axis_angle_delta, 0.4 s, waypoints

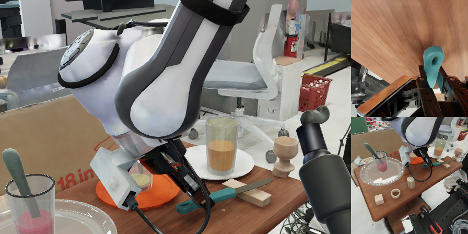R 528 -55 24, -20 -55 -81, 94 -35 1, 21. Camera 72 489 434, 65 -68 -35, -72 -69 0

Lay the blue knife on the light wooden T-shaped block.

position: 0.0 0.1 -0.3; rotation: -0.32 0.16 -0.93 0.3; gripper: 0.0
